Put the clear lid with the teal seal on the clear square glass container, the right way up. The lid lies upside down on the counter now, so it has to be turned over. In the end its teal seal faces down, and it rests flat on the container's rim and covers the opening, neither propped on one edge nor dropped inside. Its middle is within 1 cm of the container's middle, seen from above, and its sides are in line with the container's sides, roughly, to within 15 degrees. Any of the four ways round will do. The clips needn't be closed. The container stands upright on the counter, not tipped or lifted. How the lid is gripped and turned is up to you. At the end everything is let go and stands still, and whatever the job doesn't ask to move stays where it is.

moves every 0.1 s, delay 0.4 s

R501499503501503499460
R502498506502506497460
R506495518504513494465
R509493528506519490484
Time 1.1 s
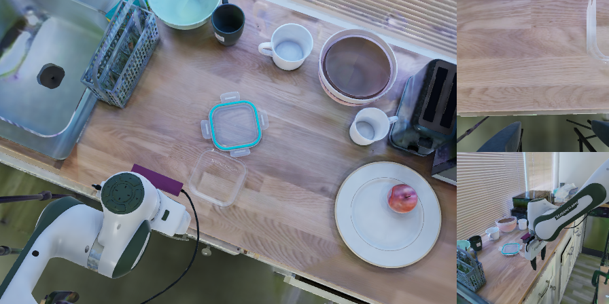C577 R455769275497600500593503463086e420651175

R515494544508526487495
R519494558509530486500
R523498569510531486500
R525502576510531486500
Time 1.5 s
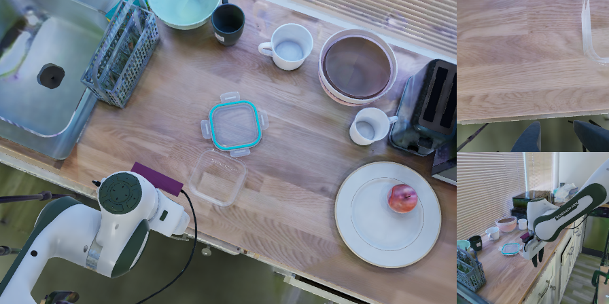C577 R456768279501600504589501454037e420651176

R526508579510531487500
R526512580510531488500
R525515575510530489500
R525517569509529490500
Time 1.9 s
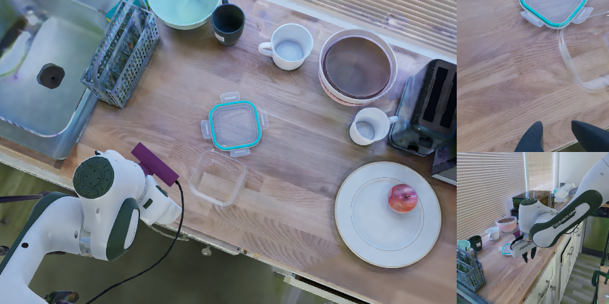C577 R461766294520598510570493429037e423652184

R522518556508526491500
R519517547507524491500
R516514535506520492500
R514511527504517492500
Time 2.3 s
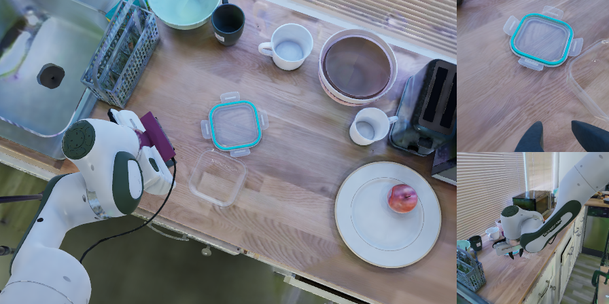C577 R467769314536593512545495411037e432656200

R511507519503513493500
R509504514502509494500
R507501510501506496500
R507499506501503497500
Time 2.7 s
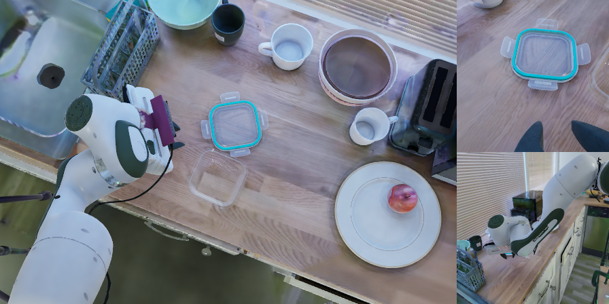C577 R471774325544589510525498403037e438661212

R506497505500502497500
R506497504
R505497504
R504497503
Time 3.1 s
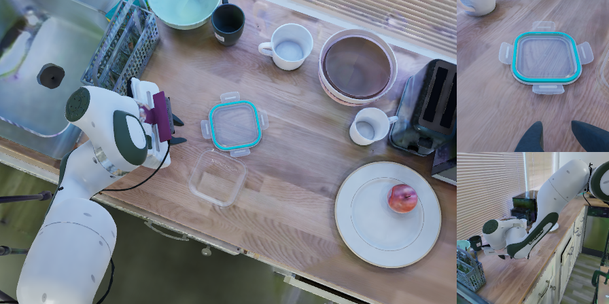C577 R472776327547588508518499402037e439664216

R504498503
R503499503
R503499502
R503499502
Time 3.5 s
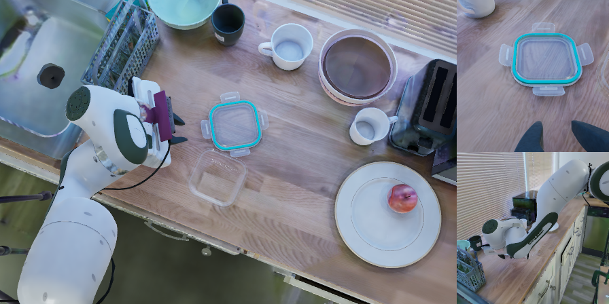C577 R473776327548587508518499402037e439664216

R503499502
R502499502
R502499502
R502499502
R502499502
R502499501
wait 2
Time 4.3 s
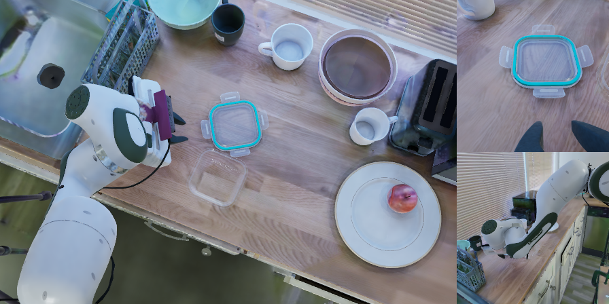C577 R473776328549587508517499401037e439664216

hold
hold
hold
R505506501
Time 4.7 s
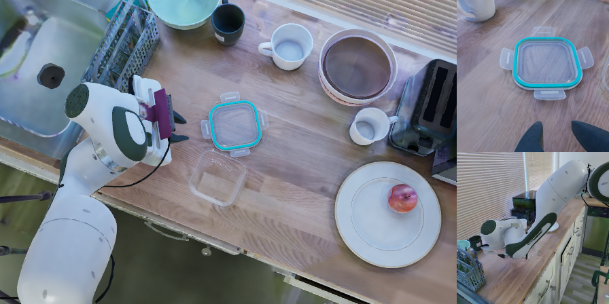C577 R474775328550587507517499401037e439665217

R511512503
R515517504
R517521506
R515519508
R512516508
R512510509502499502500
R512504508503499502500
R512497508503499499500
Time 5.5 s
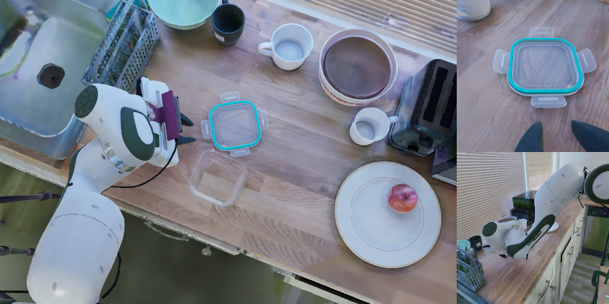C577 R478779328551586506516497401037e440666219

R512492507503498496500
R511491506503498493500
R510492505503499492500e490498501
R508495503503499491500e489499503
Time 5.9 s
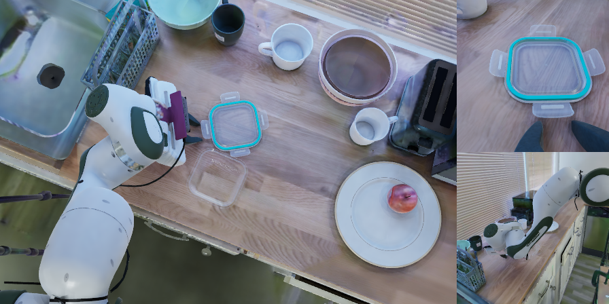C577 R483782329551586506515497401037e442668221

R507496503503499491500
R504498502503499494500
R502500500502500496500
R502501498501500498525
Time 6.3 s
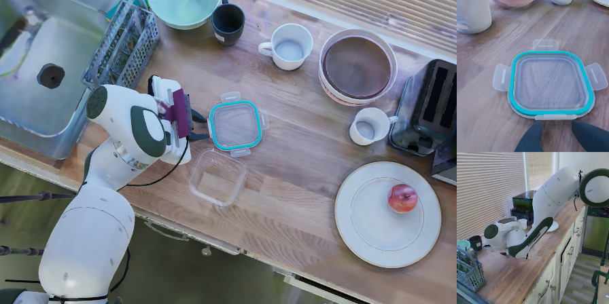C577 R487780330559581508516498401037e441668222

R501502497500500500525
R500501497500500500513
R499501497
R499501497
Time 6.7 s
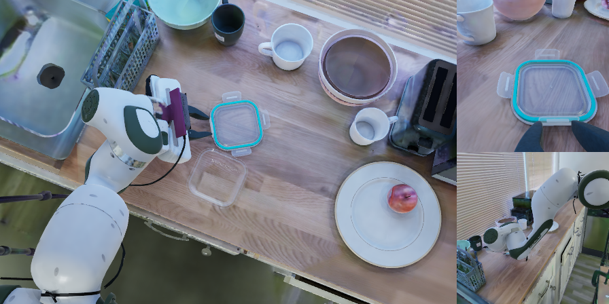C577 R488779332563577510517499401043e439669223

R498501497
R499501497
R502502497
R505502498
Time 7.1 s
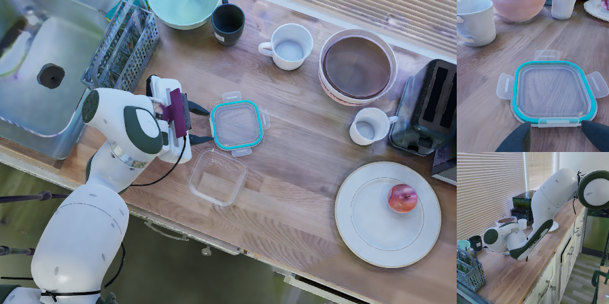C577 R489779332564576510516499401062e439669223

R507503498
R507503499
R507503501
R507503502e497502503
R506503503e497501503
R502503504
R498503505500498503500
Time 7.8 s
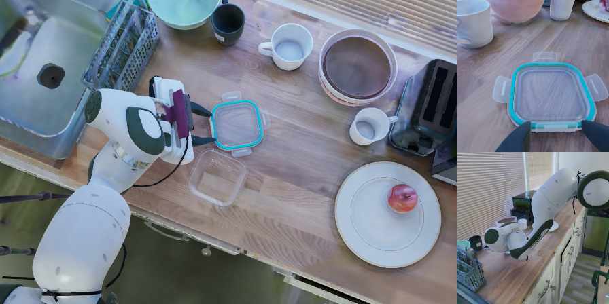C577 R491779331564576509516499401062e439669223

R497503505501498503500
R498503505501498503500
R498503504500499503500
R498503504500499503500
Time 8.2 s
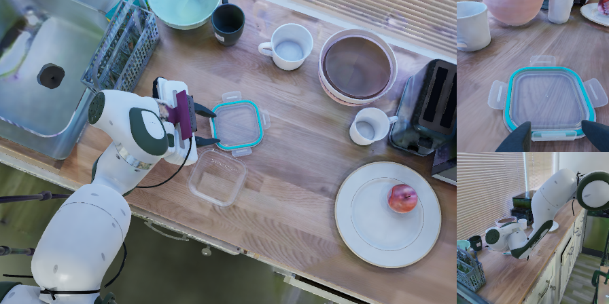C577 R493779330566575509515498401062e438669224

R498503504500499503500
R498502504500499503500
R498502504500499503500
R498503503500499503500
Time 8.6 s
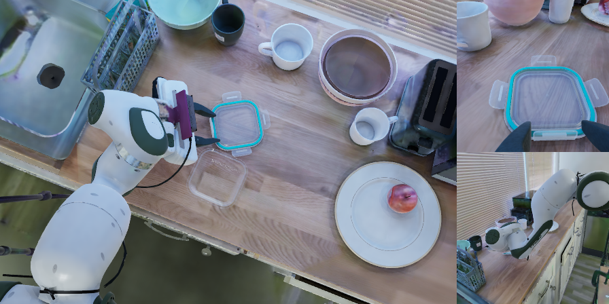C577 R493779331566575509516498401062e438669224

R498503503500499503500
R498503503500499503500
R498503503500499503500
R498503503500499503495
R498503503500499503495
R498502503500499503490
R499501502500499502490
R499500501500499501490
R500500500500499501490
R500500500500500501495
R500500499500500501495
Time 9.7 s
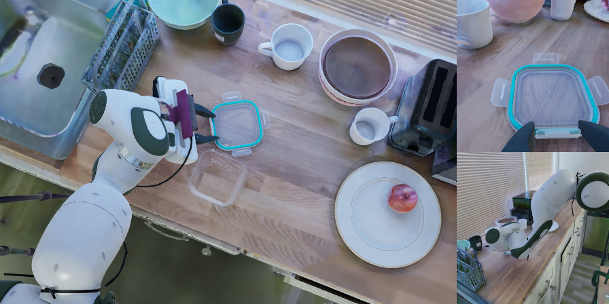C577 R492780332564576510516499401050e439669224

R499494503500500500495
R498487507500500500505
R499469515
R499452520
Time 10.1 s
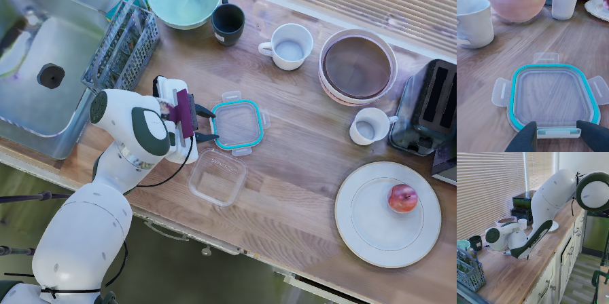C577 R492780332563577510517499401050e439669224

R504437520
R507427516
R513430509
R518437504
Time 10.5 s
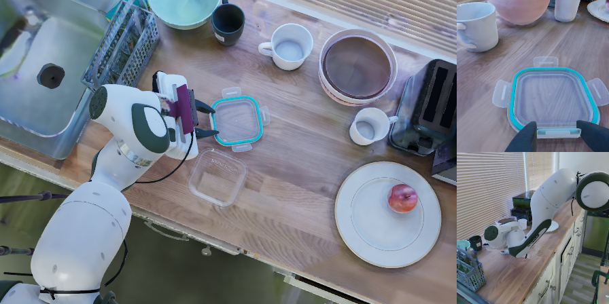C577 R492775336563577511517501402050e438669224

R519454499
R519468497
R513482494
R506491493
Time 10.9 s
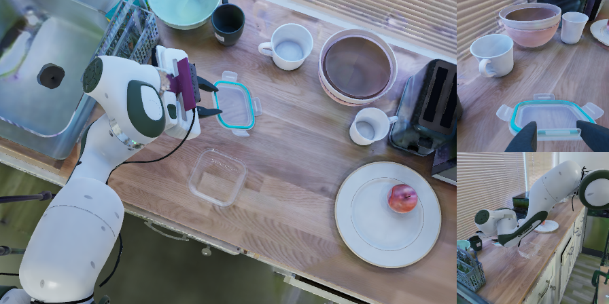C577 R496754343563576512518501402050e438668222

R501495493
R499496494
R499496494
R499496494
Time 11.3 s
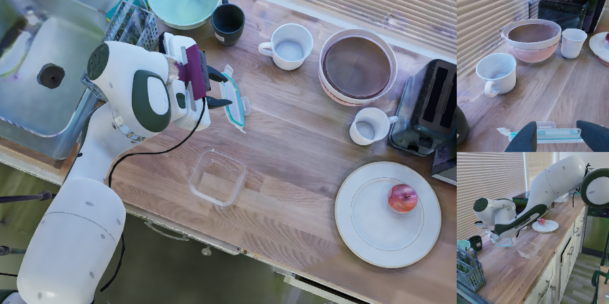C577 R501747343563576512518501402050e438667221

R499496494
R499496494
R500496495
R500497496
R501498496
R500498497
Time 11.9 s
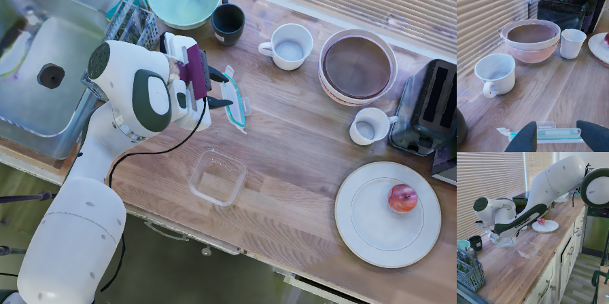C577 R500747343564576511517500401050e438667221

R500499497
R499499498
R499499498
R499499498
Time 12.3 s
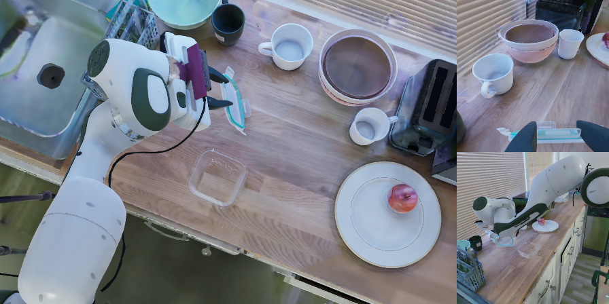C577 R501747342563577510517499401050e439667221

R499499498
R499499498
R500499498
R500499498
R500499498
R499499498
R499500498
R499500498
R499501498
R499501498
R499495498
R499488498
R498471496500500503500
R498456496501501506500
R495443491503504516500
R492437487505506524500
R487449478506508532500
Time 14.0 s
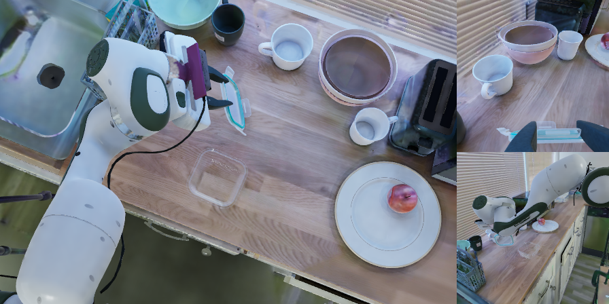C577 R500744342563577510516499401050e438666219

R483463472507510535500
R479482466506512538500
R477495463506513539500
R475501461506514540500
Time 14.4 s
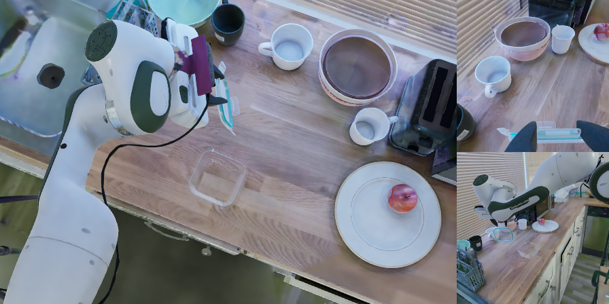C577 R497727337544589510510506401050e438662213

R475503457506515541500
R475509456505515541500
R477513456504514540500
R481519461503513536500
